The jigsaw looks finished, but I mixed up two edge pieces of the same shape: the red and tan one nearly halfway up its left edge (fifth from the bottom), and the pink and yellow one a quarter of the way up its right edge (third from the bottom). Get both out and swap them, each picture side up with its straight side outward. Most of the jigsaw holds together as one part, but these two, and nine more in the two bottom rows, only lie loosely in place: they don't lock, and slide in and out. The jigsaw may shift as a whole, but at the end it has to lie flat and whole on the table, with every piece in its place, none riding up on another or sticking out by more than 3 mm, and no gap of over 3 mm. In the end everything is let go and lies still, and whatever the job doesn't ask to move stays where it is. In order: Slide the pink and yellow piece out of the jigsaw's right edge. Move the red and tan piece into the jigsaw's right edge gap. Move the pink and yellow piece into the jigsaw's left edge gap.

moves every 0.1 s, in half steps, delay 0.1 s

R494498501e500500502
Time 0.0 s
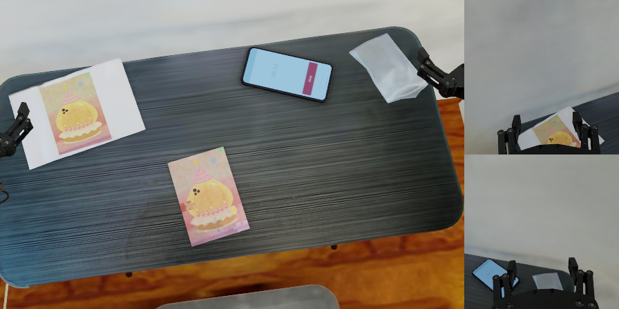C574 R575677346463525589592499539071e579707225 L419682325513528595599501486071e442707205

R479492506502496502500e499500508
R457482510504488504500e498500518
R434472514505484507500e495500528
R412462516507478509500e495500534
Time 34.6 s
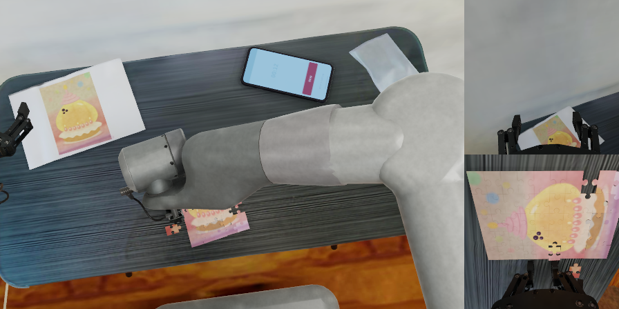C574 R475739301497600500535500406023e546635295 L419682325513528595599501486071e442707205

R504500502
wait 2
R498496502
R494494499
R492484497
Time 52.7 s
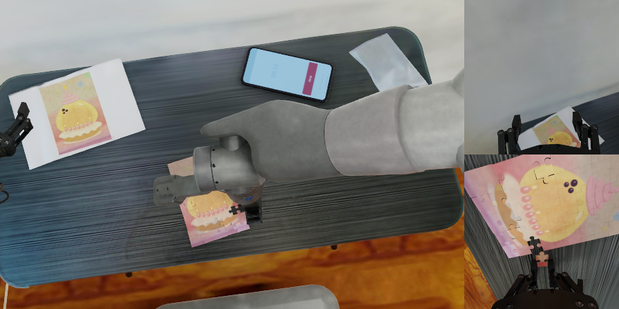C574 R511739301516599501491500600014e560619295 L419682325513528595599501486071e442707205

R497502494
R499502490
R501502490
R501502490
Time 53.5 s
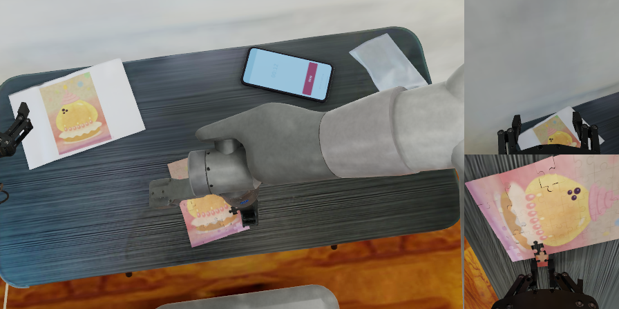C574 R510739300516599501490500600014e558619295 L419682325513528595599501486071e442707205

R502502502500482500500
R502502500500482498500
R502502500500480498500
R502502500500480500500
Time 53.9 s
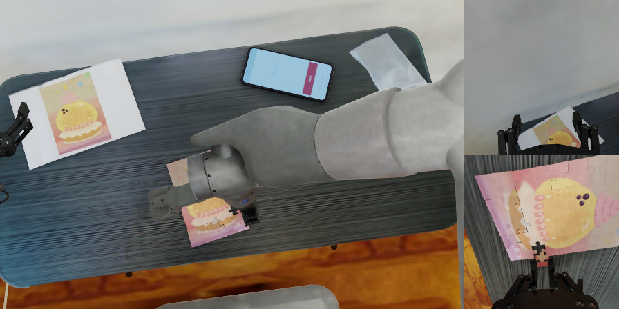C574 R509739301515599503478500597014e557618295 L419682325513528595599501486071e442707205

R504500498500490500500e508506503
R504500496e510510505
R501502492
R503502492
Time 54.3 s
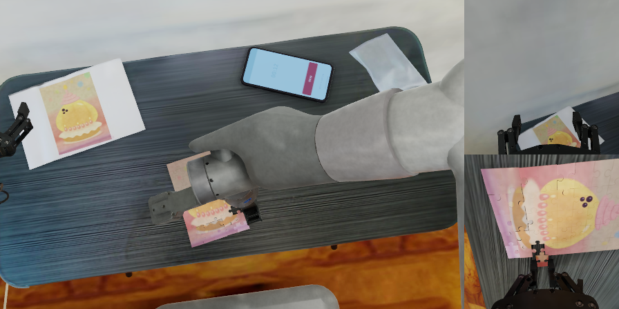C574 R509739302515599505472499596014e557617295 L419682325513528595599501486071e442707205

R503502494
R503502494
R502502496
hold
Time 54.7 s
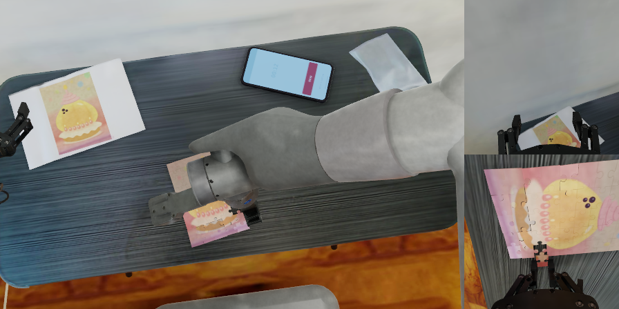C574 R509739301515599505472500596014e557617295 L419682325513528595599501486071e442707205

hold
hold
hold
R500500500500500500509
R500500500500500500509
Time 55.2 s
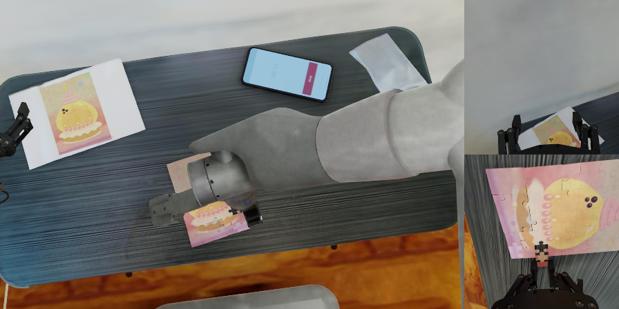C574 R509739301515599504472500596015e557618295 L419682325513528595599501486071e442707205

R500500500500500500506
hold
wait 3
R504496502
R506490503
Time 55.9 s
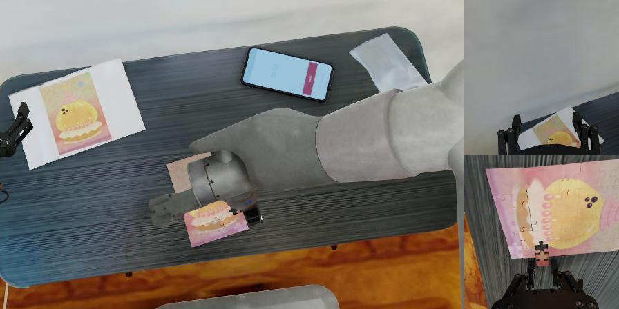C574 R510739301515599504472500596022e558617295 L419682325513528595599501486071e442707205

R510492499497494508500
R513496493495492514500
R515498495497496508500e548508505
R510498497497496508500e544512504
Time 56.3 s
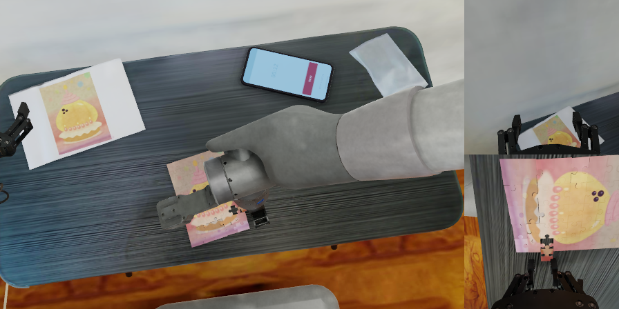C574 R511738300510599503468500595022e563616295 L419682325513528595599501486071e442707205

R507502487495494512500
R511500491497494512500
R510500497497496506500
R504504502e520516502
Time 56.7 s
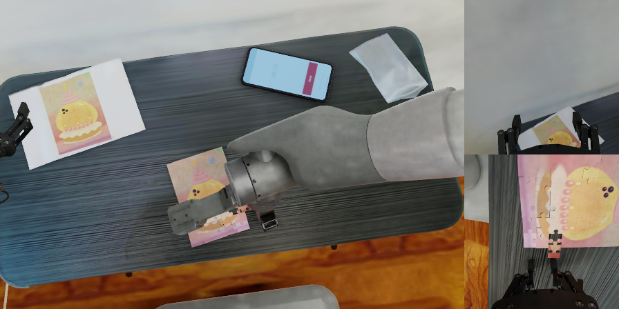C574 R513738298503600500464501593022e570617295 L419682325513528595599501486071e442707205

R500508502e514524505
R496506498
hold
hold
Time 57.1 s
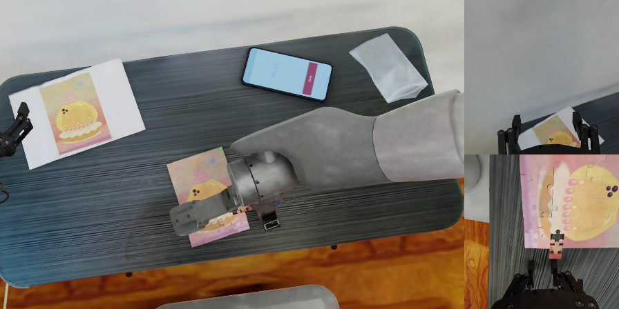C574 R513739298502600500464501593022e572620296 L419682325513528595599501486071e442707205

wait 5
R498502500
hold
R492502497
R488500497
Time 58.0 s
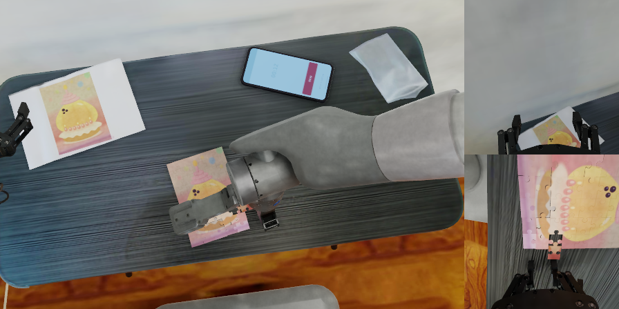C574 R513739298502600500464501593022e572620296 L419682325513528595599501486071e442707205

R486500495
R486502497e498512502
R486502497e498512502
R488502495
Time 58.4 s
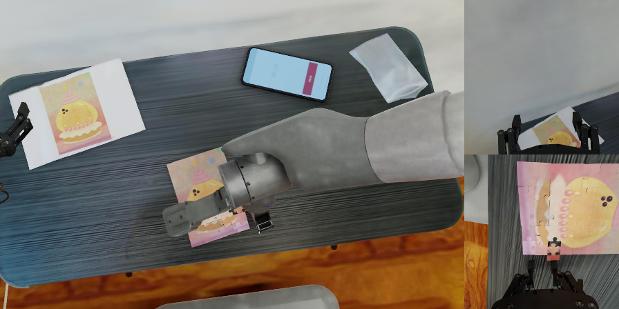C574 R510739298502600500464501593022e571621296 L419682325513528595599501486071e442707205

R490500495
R492500495
R494500499
hold
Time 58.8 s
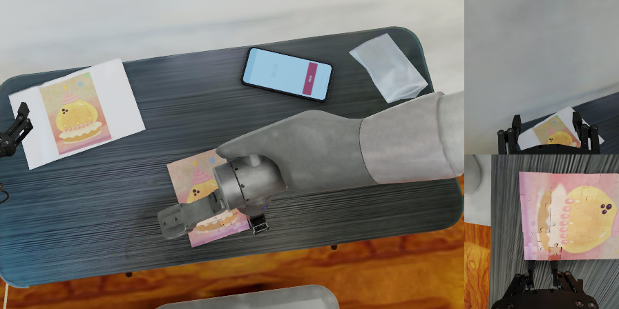C574 R509739297502600500464501593022e570622296 L419682325513528595599501486071e442707205

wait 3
R502498500
R506496501
R508486503
R510476503
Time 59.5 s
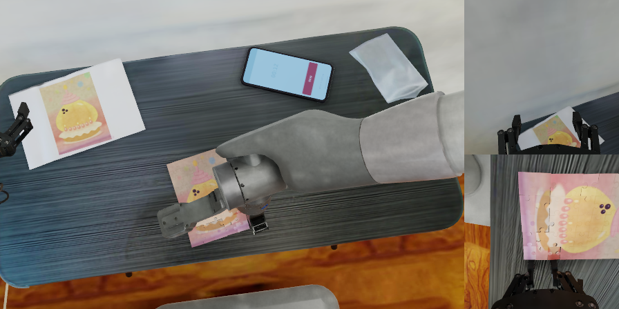C574 R509739297502600500464501593022e570621296 L419682325513528595599501486071e442707205

R499452514500502502500
R488430523500506504500
R474418540501506506500
R469418549501506506500
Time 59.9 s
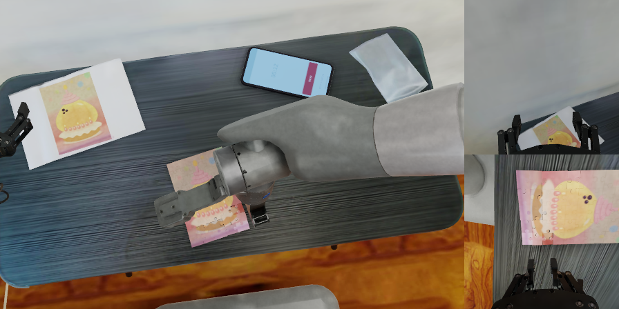C574 R508728299501600498466502594022e572616294 L419682325513528595599501486071e442707205

R480450536502504504500
R492484515
hold
hold
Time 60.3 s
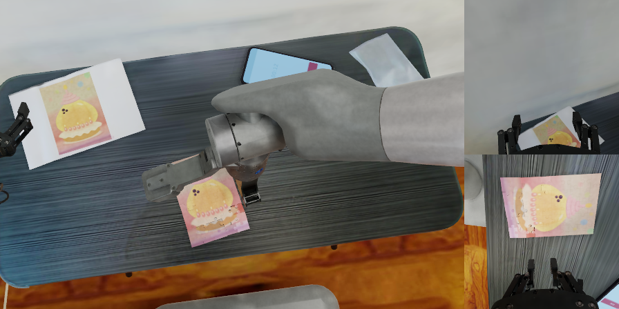C574 R505720305499600499468501595022e572610293 L419682325513528595599501486071e442707205

hold
hold
hold
hold
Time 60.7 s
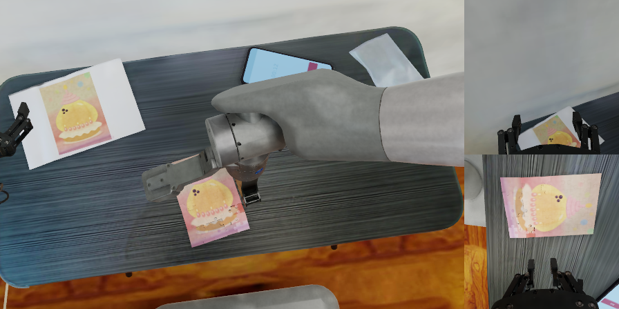C574 R505720304499600499468501595022e572610293 L419682325513528595599501486071e442707205

hold
hold
hold
hold
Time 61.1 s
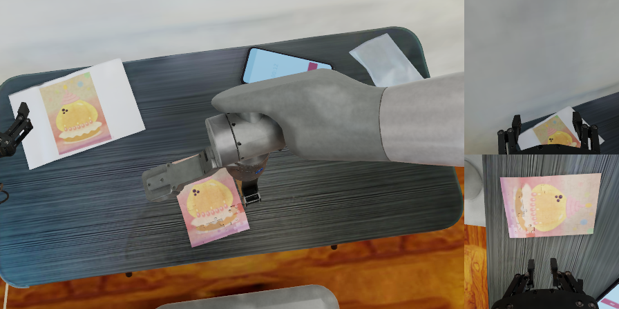C574 R505720305499600499468501595022e572610293 L419682325513528595599501486071e442707205

hold
hold
hold
hold
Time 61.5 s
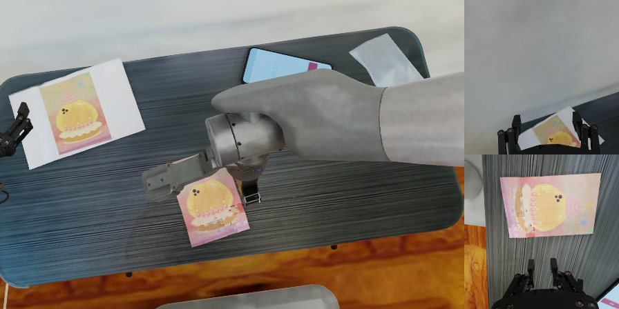C574 R505720305499600499468501595022e572610293 L419682325513528595599501486071e442707205

done
